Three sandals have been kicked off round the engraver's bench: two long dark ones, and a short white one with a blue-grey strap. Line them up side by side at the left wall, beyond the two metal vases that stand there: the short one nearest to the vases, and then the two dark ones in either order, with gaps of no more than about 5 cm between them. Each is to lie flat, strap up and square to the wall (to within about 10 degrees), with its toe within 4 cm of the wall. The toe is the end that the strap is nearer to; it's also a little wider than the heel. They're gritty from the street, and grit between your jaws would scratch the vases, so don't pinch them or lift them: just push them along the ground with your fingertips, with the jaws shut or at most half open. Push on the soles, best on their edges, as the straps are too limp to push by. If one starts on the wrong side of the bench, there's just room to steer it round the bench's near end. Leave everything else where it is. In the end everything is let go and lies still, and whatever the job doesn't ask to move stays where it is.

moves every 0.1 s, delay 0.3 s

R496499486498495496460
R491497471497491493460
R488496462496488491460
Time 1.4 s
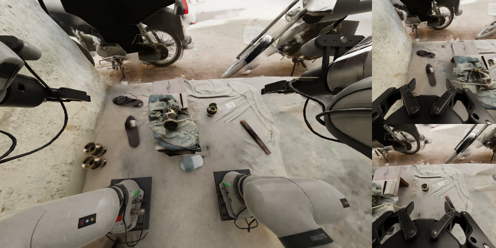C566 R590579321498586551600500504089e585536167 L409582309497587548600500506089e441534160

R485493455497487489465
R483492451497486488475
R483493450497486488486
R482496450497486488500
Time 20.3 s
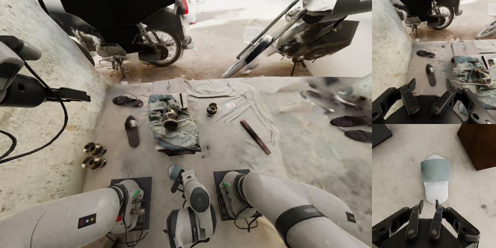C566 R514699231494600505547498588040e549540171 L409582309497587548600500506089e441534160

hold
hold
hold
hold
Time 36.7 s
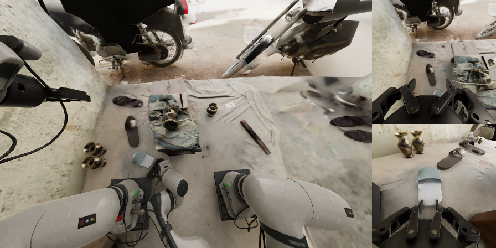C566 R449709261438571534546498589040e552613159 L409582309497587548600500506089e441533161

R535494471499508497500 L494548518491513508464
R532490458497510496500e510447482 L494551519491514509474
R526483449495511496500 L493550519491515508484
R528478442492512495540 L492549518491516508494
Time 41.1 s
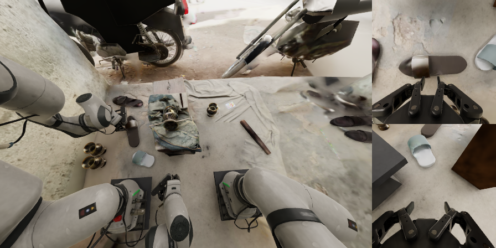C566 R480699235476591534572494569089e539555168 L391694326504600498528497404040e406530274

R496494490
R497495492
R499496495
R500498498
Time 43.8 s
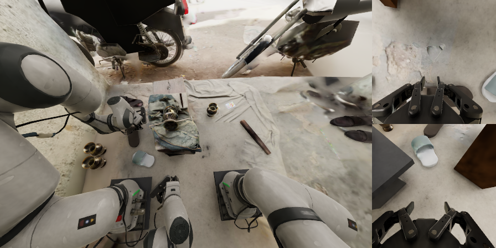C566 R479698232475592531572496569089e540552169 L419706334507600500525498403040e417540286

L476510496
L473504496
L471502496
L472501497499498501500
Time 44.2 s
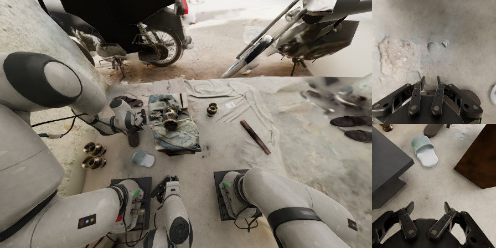C566 R479698232475592531572496569089e540552169 L417713334506600500527499404040e415545289

L473501498499496501500
L470502498499492501500
L466502496498489501500
L462503494498487501500
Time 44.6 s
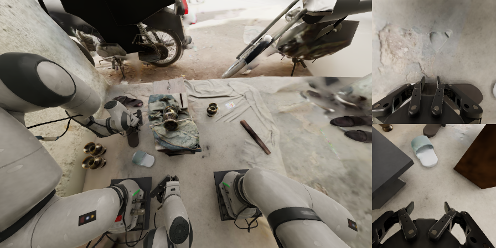C566 R479698232475592531572496569089e540552169 L409713333506600501530499405040e411546289

L460504492497485501500
L460504490497483500500
L461504488497483500500
L461504486496482500500
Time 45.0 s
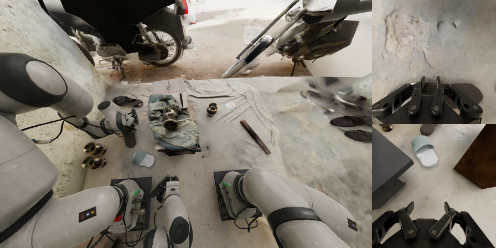C566 R479698232475592531572496569089e540552169 L400713332506600502539500408040e406546287

L462504484496482500500
L470504485496485500500
L478504487496487500500
L488502490496491500500
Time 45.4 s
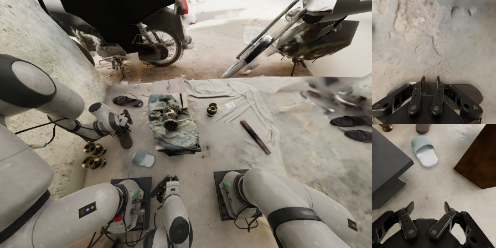C566 R479698232475592531572496569089e540552169 L389714330505600503553500415040e400547285

L496500493496493500500
L506492500496495500500
L514483505496497500500
L519482509496498500500
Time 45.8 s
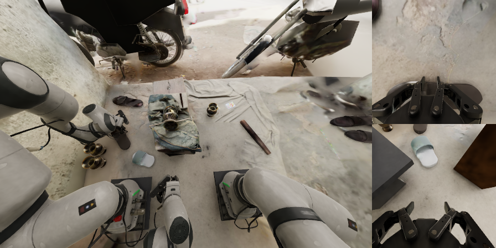C566 R479698232475591531572496569089e540552169 L383714328505600503561499421040e397547284

L520481511497498500500
L511462502495497502500
L502443492494495504500
L491445475492494506500
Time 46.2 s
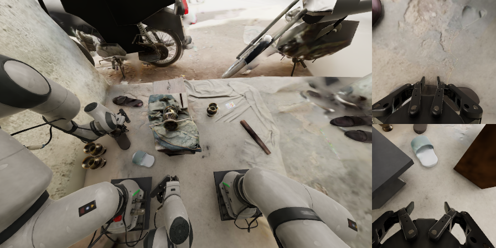C566 R479698232475591531572496569089e540552169 L387712330506600503562499422040e400545284

L486452459491494507500
L485465447490494508500
L484479442489494508500
L484487442489495508500
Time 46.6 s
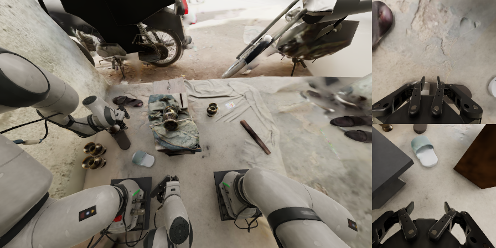C566 R479698232475591531572496569089e540552169 L386702331502600500564499423040e406538282

L484491444490495508500
L490491457492496506500
L491490462493496506500
L492490467494496505500
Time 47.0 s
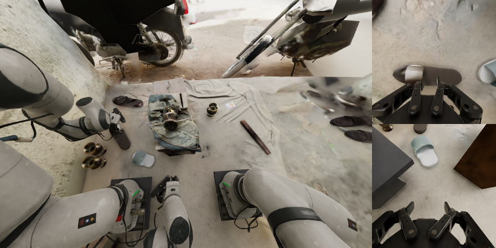C566 R479698232475591531572496569089e540552169 L380698317495599492568497426040e413532279

L492489469495496505500
L493490472495497505500
L494490476496497505500
L498494484498498504500
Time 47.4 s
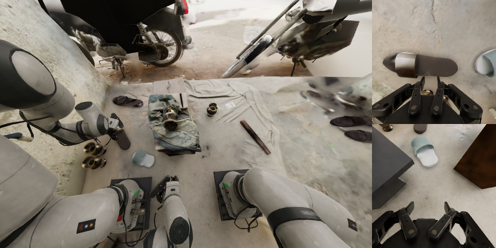C566 R479698232475591531572496569089e540552169 L376699306490598485570496429040e416532279

L500498491499499502500
L501501495
L500504497
L500507497
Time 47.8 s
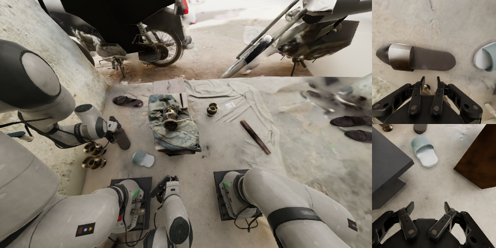C566 R479698232475591531572496569089e540552169 L374698300488597481571495430040e418532279

L500509498
L500507499
L500505500
L499502501
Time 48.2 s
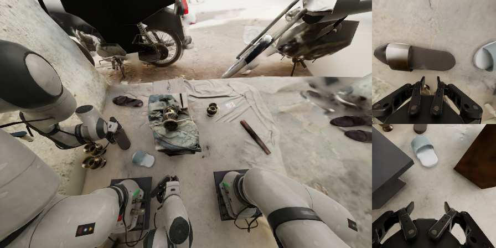C566 R479698232475591531572496569089e540552169 L375700299488597481571495430040e418533280

L499500502
L499500503
L499500503
L499500503
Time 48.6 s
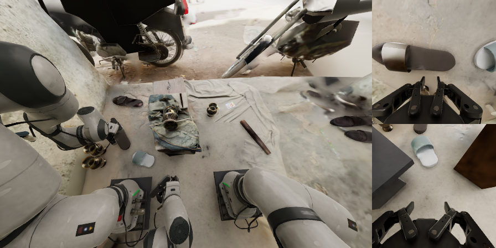C566 R479698232475591531572496569089e540552169 L375701299487597481571495430040e417534281

L499500503
L499500503
L499500502
hold
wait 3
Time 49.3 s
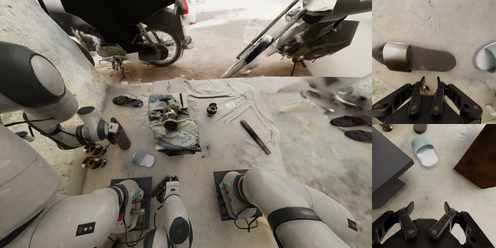C566 R479698232475591531572496569089e540552169 L375701299487597481572496430040e417534281

L505501489502505498500
L511503478505510496500
L502512470504509496500
L491520465502507497500
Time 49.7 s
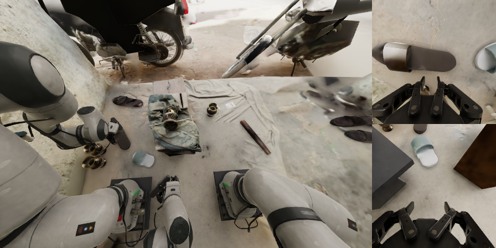C566 R479698232475591531572496569089e540552169 L375701299487597481571496430040e416534281

L488516474500504498500
L487523485500503499500
L489529494500503499500
L493529500500503499500
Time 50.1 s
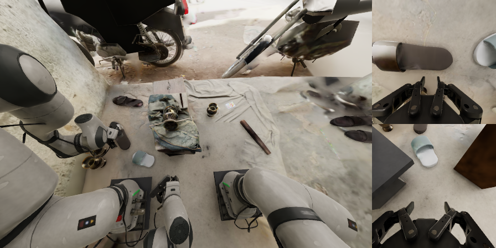C566 R479698232475591531572496569089e540552169 L374705293488598486567497426040e410536281

L497527502499503500500
L505520507499503500500
L513514513499503500500
L519508518
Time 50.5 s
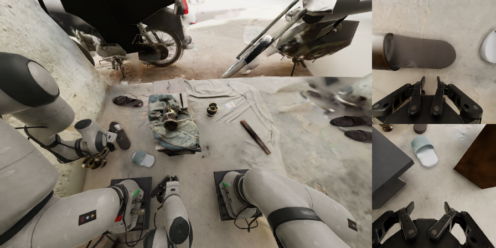C566 R479698232475591531572496569089e540552169 L372712290489599486567497426040e405542284

L523504519500500501500
L524500518500496500500
L500500500500500500500
L500500500500500500500
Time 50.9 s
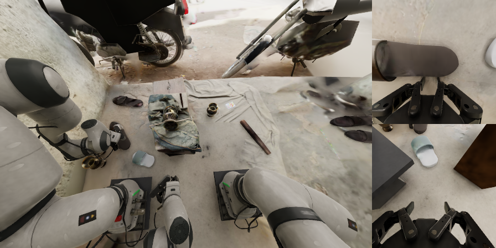C566 R479698232475591531572496569089e540552169 L375716293490599487565497424040e405546287

hold
hold
L506494504
L512488510
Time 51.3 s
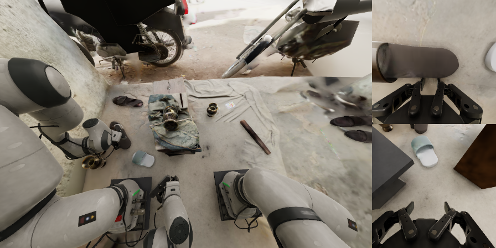C566 R479698232475591531572496569089e540552169 L376716294490599487566497425040e406546287

L518488513500497499500
L523489516500494498500
L527491520500489497500
L529492523500485497500
L531492527500482497500
L532492528500481497500
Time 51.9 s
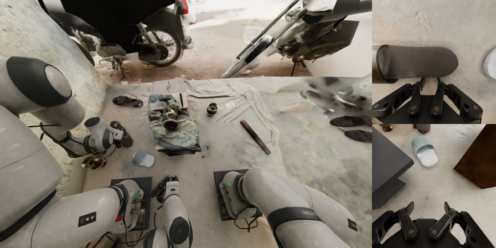C566 R479698232475591531572496569089e540552169 L380716298491599489569498427040e407545287

L531492530500481497500
L530492530499481497500
L528493531499480498500
L527494532499480498500
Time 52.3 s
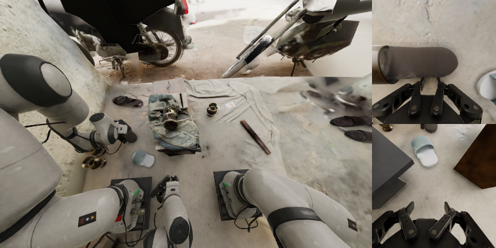C566 R479698232475591531572496569089e540552169 L388715305495599490580498440040e409544287

L525497534499480498500
L524500534499480498500
L521501535499480498500
L520503536498480499500
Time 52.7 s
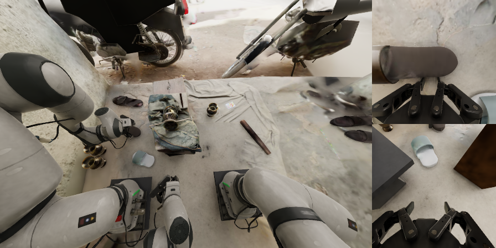C566 R479698232475591531572496569089e540552169 L395715314499600490590497457040e412544288

L516504537498480499500
L514504538498480499500
L510503539498480499500
L507502538498480499500
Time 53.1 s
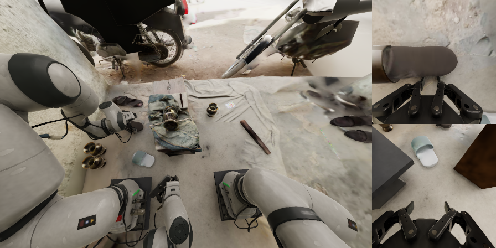C566 R479698232475591531572496569089e540552169 L400714325502600491597496476040e415545289

L504502534498483500500
L503502529498486500500
L502500516498491500500
L502498505498494500500
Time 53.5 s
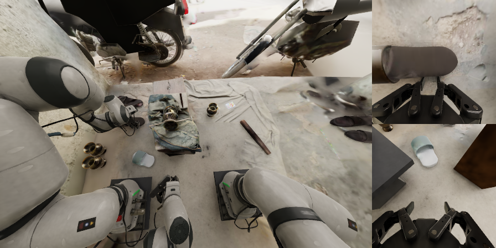C566 R479698232475591531572496569089e540552169 L402714335505600491600495496040e417547291

L502490485498497500500
L502482470
L501479465
L501476466
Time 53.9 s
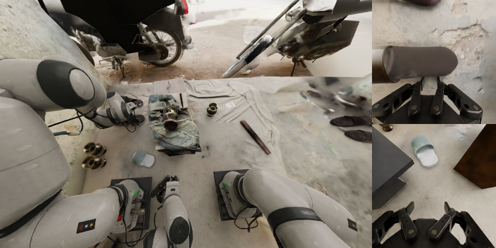C566 R479698232475591531572496569089e540552169 L403714340505600492600495505040e418549292

L494461474503501499500
L486447481507502498500
L476442493511503497500
L470441501514504497500
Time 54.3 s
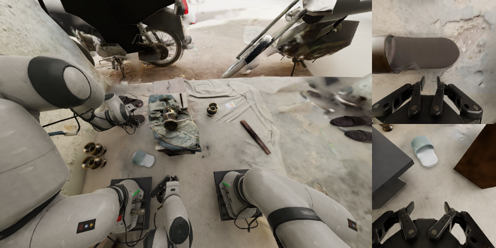C566 R479698232475591531572496569089e540552169 L402712334505599490600496507040e418545290

L468452509515504498500
L469464512514504499500
L476476511511504500500
L481483510510504500500
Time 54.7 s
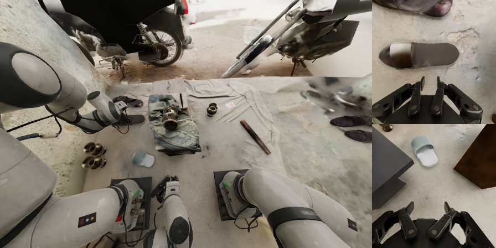C566 R479698232475591531572496569089e540552169 L393699336506600501600494504040e412536282

L486486510508504500500
L488487510507504500500
L489489509506504500500
L494491506505503500500
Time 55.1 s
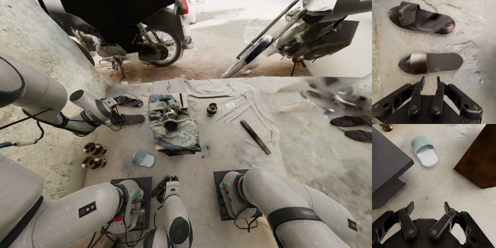C566 R479698232475591531572496569089e540552169 L383692341505599514600495501040e404533276

L499498502503502500500
L503503500
L505508498
L505511498
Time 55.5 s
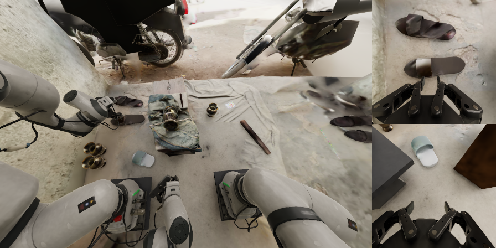C566 R479698232475591531572496569089e540552169 L379690344505598519600495499040e400533274

L504512497
L503513498
L502510499
L502507500
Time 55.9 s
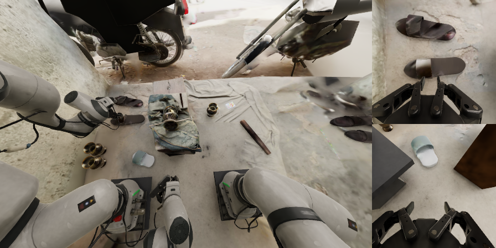C566 R479698232475591531572496569089e540552169 L379691344505598520600496499040e399534275

L502505500
L502503500
L502502499
L501501499
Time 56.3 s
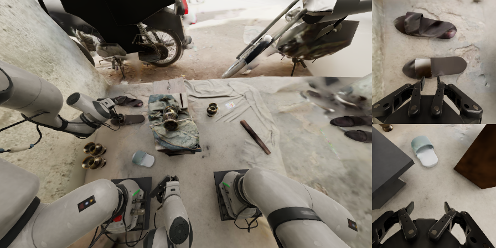C566 R479698232475591531572496569089e540552169 L379694344505598520600495499040e398535276

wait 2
L501501499
L501501499
L502501499
L502501499
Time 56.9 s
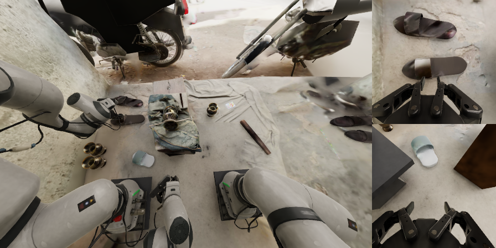C566 R479698232475591531572496569089e540552169 L379694344505598520600495498040e398536276

L502501499
L501501499
L501501499
hold
hold
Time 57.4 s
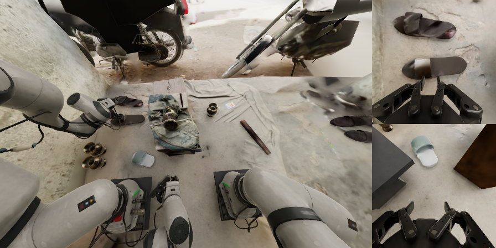C566 R479698232475591531572496569089e540552169 L379694344505598520600495498040e398536276

L499500514502502499500
L496499529504504499500
L494499541506505498500
L493499546507505498500
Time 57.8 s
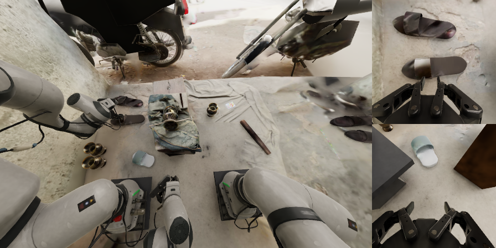C566 R479698232475591531572496569089e540552169 L379694344505598520600495498040e398536276

L493500548507506497500
L493501547506506497500
L493501547506507497500
L493501548506507497500
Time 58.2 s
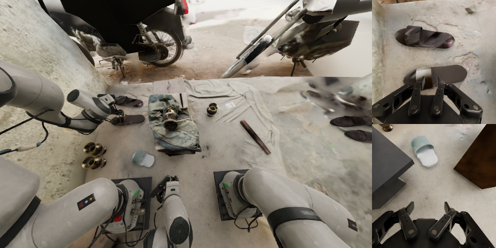C566 R479698232475591531572496569089e540552169 L378692354506596526600495494040e396538277

L494501547506507497500
L494500547506508498500
L494500548507508498500
L494500547507508498500
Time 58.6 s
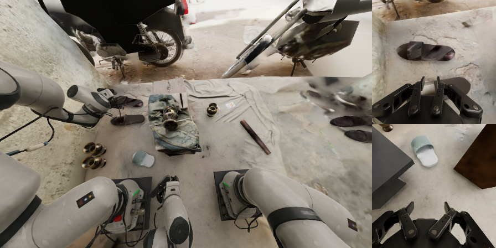C566 R479698232475591531572496569089e540552169 L375691370509593535599495488040e391545279

L495501544506507498500
L496502538505506498500
L497502532504506498500
L499502526503506498500
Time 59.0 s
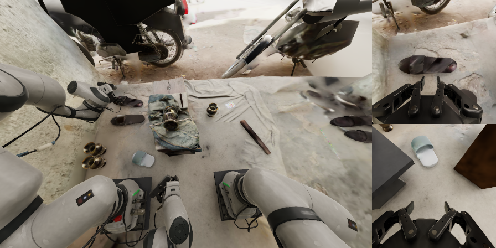C566 R479698232475591531572496569089e540552169 L373689384512590542598495482040e387551280

L500503518502505498500
L500507510500504499500
L502511504499503499500
L503513501498503499500
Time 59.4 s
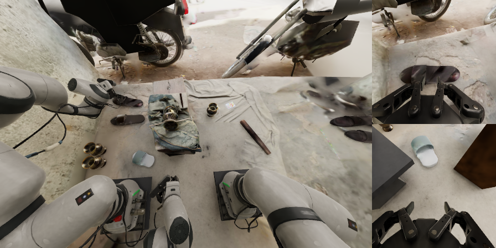C566 R479698232475591531572496569089e540552169 L372688394514587547598496479040e384557282

L504514500498503499500
L504514499498503499500
L504513499498503500500
L503511499499503500500
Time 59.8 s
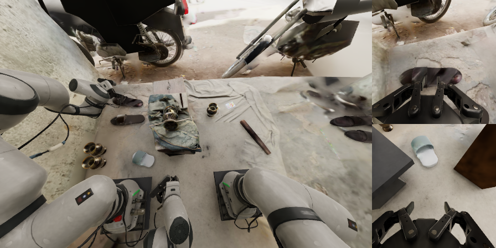C566 R479698232475591531572496569089e540552169 L371690396515586548598495478040e383560283

L503508500499503500500
L503505500
L502503500
L502502499
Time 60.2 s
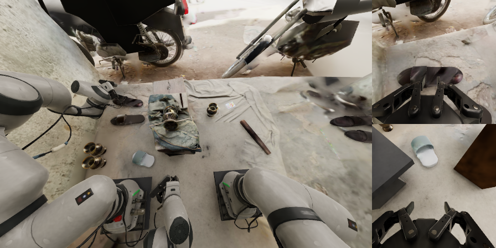C566 R479698232475591531572496569089e540552169 L371693396516586548597495478040e383562283

L502502499
L502503499
L503503499
L503503498
L503503498
L503503498
L503503498
L503503498
L502502498
L502502498
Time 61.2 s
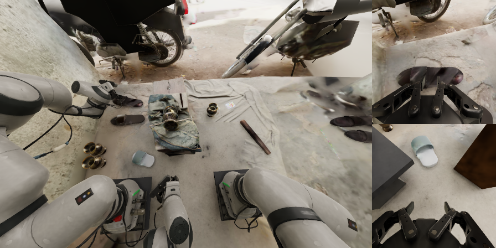C566 R479698232475591531572496569089e540552169 L371694396516586548597495477040e382563283

hold
hold
hold
hold
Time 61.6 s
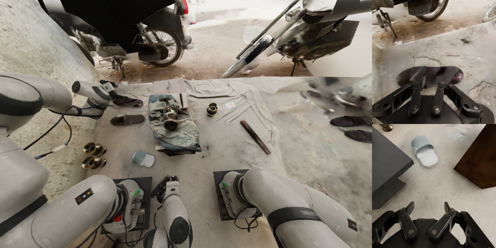C566 R479698232475591531572496569089e540552169 L372694396516586548597496475040e382563283

hold
hold
hold
hold
hold
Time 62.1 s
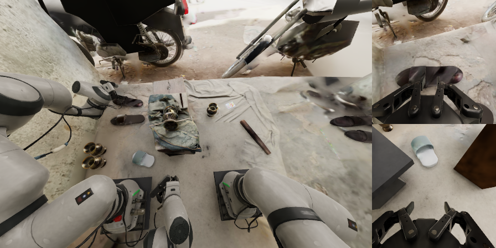C566 R479698232475591531572496569089e540552169 L372694396516587547597495475040e382563283

L503501515
L506503529
L508505542499499500500
L509512546
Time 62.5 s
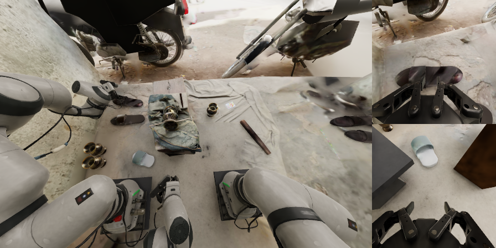C566 R479698232475591531572496569089e540552169 L372694396517587547597494476040e383564284

L508518546
L507522544
L504524543
L502531540
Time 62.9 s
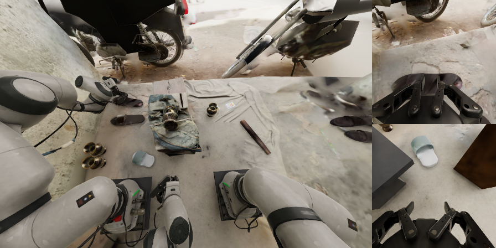C566 R479698232475591531572496569089e540552169 L375694406519587546597492476040e386568288

L501538538
L500534530501500503500
L501534528502500503500
L502531528502500503500
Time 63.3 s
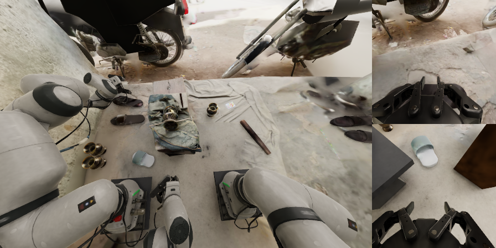C566 R479698232475591531572496569089e540552169 L378700416519587545597492476040e392579293

L500525516502500503500
L496521504502500503500
L495510489
L493500480
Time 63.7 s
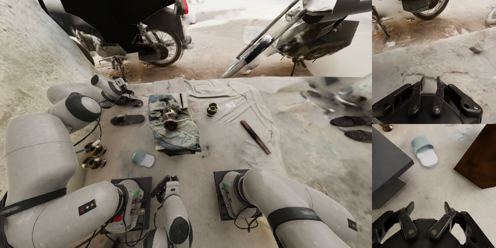C566 R479698232475591531572496569089e540552169 L379709422518587545597492476040e396593295

L492493474
L494489469500502502500
L493488469498502502500
L491488471497501502500
